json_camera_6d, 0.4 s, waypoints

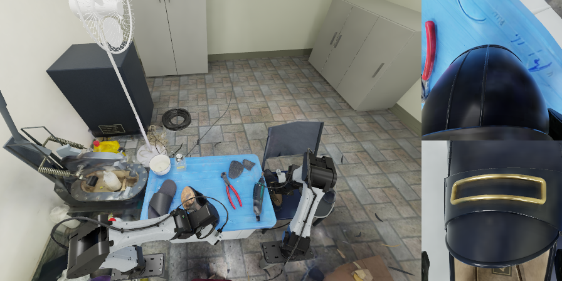R 387 306 1075, -21 46 86, 98 9 20, 97. L -13 339 789, 32 23 92, -63 78 2, 79. Camera 1090, -2 -65 -76
{"right": {"position": [0.387, 0.306, 1.075], "rotation": [-0.012, -0.884, 0.468, 0.977, 0.090, 0.195], "gripper": 0.097}, "left": {"position": [-0.013, 0.339, 0.789], "rotation": [0.712, 0.586, -0.387, -0.628, 0.778, 0.025], "gripper": 0.079}}

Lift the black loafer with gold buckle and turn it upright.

{"right": {"position": [0.386, 0.269, 1.001], "rotation": [0.002, -0.832, 0.555, 0.968, 0.140, 0.207], "gripper": 0.098}, "left": {"position": [0.035, 0.252, 0.718], "rotation": [0.723, 0.181, -0.666, -0.252, 0.968, -0.010], "gripper": 0.039}}
